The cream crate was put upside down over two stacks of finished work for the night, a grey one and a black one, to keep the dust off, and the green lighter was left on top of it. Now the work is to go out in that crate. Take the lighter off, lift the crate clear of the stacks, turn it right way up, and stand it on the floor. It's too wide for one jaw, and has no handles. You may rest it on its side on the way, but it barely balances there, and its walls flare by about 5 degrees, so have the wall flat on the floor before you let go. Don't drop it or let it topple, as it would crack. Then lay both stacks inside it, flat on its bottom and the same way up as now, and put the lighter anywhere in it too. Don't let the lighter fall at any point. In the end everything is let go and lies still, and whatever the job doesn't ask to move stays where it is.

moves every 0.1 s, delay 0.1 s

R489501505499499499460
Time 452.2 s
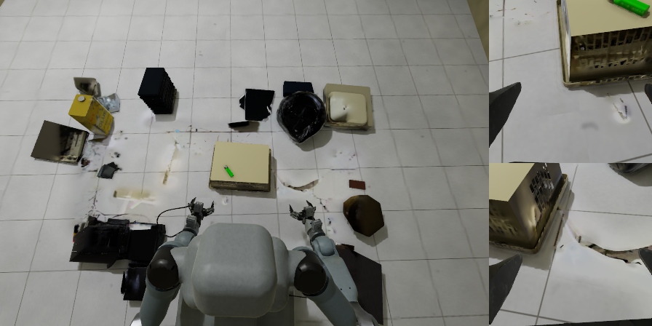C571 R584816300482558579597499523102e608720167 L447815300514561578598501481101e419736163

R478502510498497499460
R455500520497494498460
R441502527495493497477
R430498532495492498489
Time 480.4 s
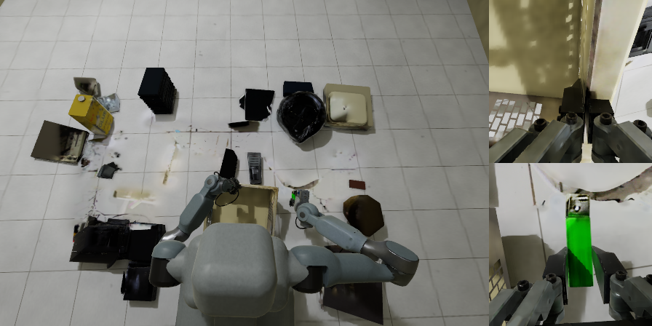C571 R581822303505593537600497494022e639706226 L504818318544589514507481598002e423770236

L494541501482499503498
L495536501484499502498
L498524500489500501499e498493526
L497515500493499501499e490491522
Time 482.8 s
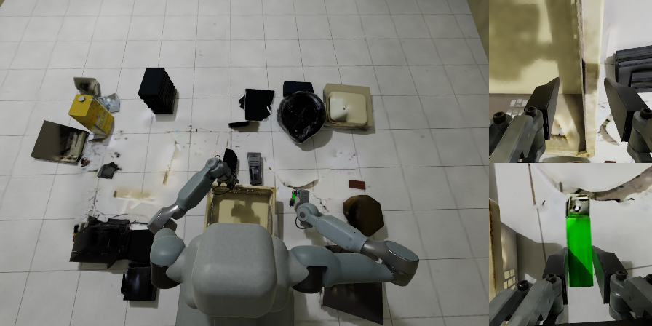C571 R581822303505593537600497494022e638706226 L497823322537592489518504598045e414760262

R488500497 L487494527515528510540e485472538
R477500494 L486500531517531511531
R452500489 L487503530516531512520
R438500486500499501490 L487503530515530511509
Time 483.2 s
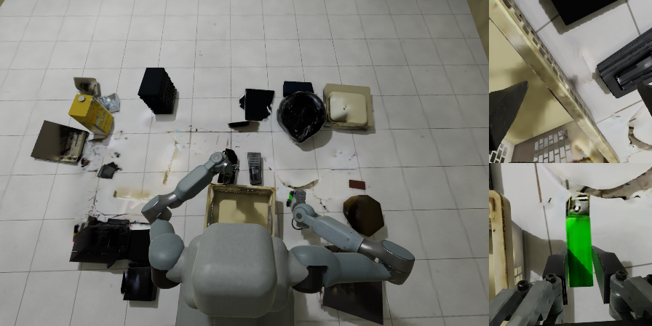C571 R575822302507593537600495494022e636712227 L491821333521598499557488581096e410751275

R427500484 L488504530515531511500e492476523
R430500485 L487506529515531511500e490476521
R439508487e462560500 L486513528515530511500
R448516489e462551496 L487520526514528511500
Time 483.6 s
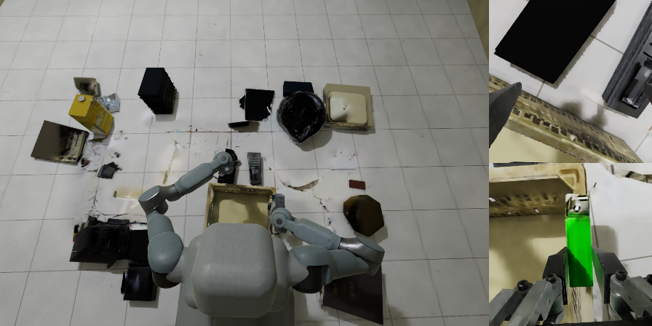C571 R548823297505592538600496495022e626735230 L485823346510598517589484543101e408743283

R468533490499500500490 L488533522513527510500
R480544493 L489542521512526509500
R494552495 L486549516510523510500
R499555496 L487550514509521509500
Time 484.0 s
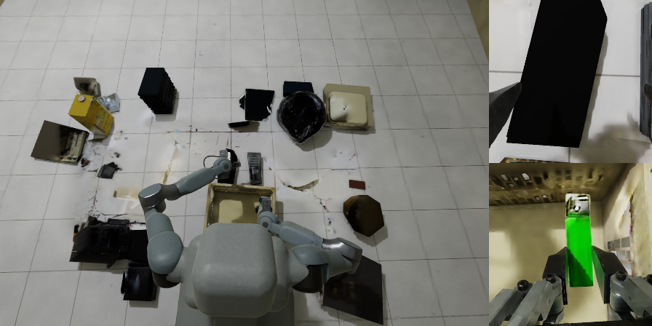C571 R535835295504592538600498496022e614749229 L480836358507593535600492503101e408741285

R504542497e489510491 L493537508506516506500
R503528498e491508492 L492526503503509504500
R501513499 L498512502501504502500
R501505500 L501505499
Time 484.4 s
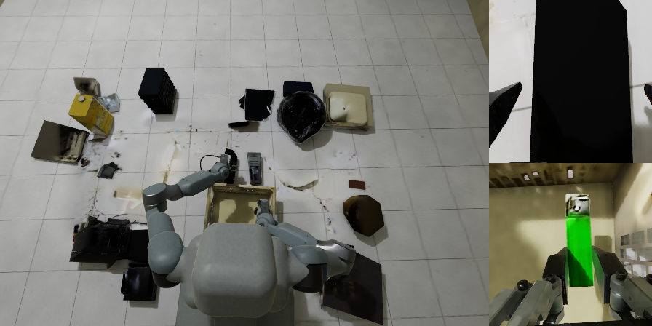C571 R535850294504593537600497496022e610753227 L476848363507590542599500483101e409741286

L503501499
L501502498
L501502498
L501502498
L502502498
L501501498
hold
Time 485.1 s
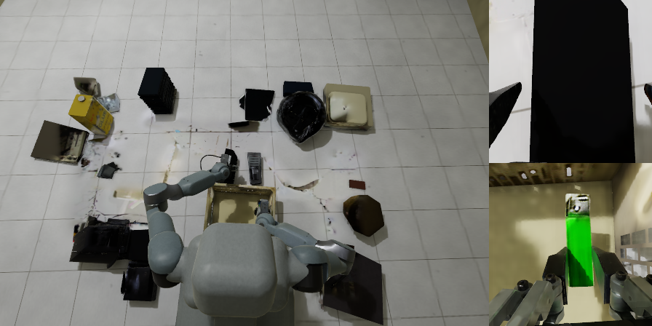C571 R535850294505593537600497495022e610753227 L477849363507590542598501482101e410741286

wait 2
R500509500 L500509499
R500518501 L500518499
R501529499 L499526499
R501536500 L499529499
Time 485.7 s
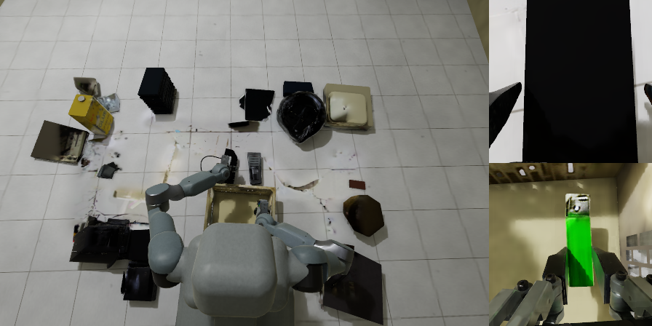C571 R534855295504592538600497495022e608754227 L477853363508591542598500482101e412743286

R503529499 L498522500500499500500
R504519499 L497514500
R502508500500499500515 L497505502501499501460
R500502500500499500515 L499501500501499500460
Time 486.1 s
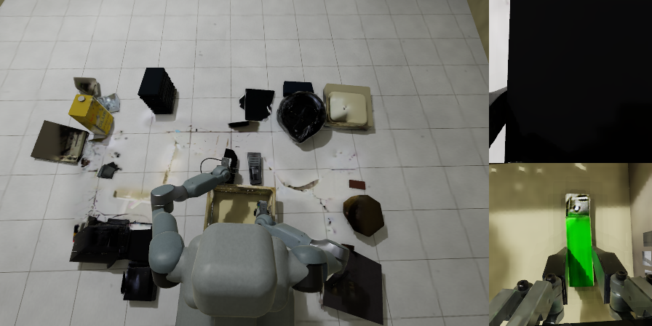C571 R535865295504593537600497495023e605757228 L477861363507591542599500483096e416745285

R501500501500500499513e499501496 L501500500500500500460
R502500500500500499505 L501500501500500500460
L501500501500500500460
L501500501500500500460
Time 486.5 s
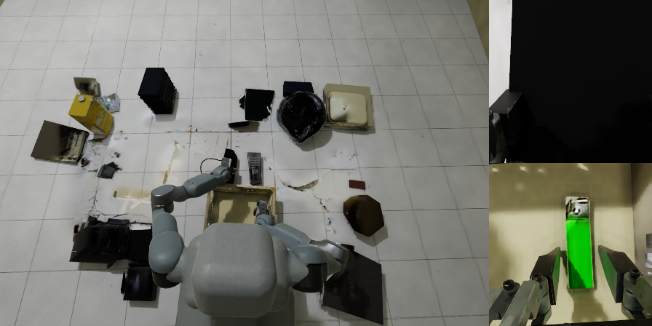C571 R535865295504592538600497496036e605757227 L477861362507591542599500483076e416746285

L501500501500500500460
hold
hold
R500490500 L501489501
R500480500 L501478501
